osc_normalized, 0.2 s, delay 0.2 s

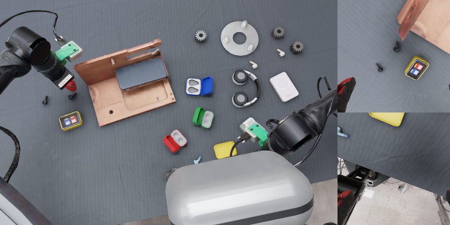R 186 -187 161, -14 5 -99, 35 -93 -9, 98. L 537 320 196, 8 2 -100, -82 -57 -8, 98. Camera 165 84 1024, 24 -5 -97, -21 -98 0

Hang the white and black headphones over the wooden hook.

[0.000, 0.000, 0.000, 0.000, 0.000, 0.000, -0.99, -0.001, 0.005, 0.001, -0.005, -0.003, 0.007, -1.00]
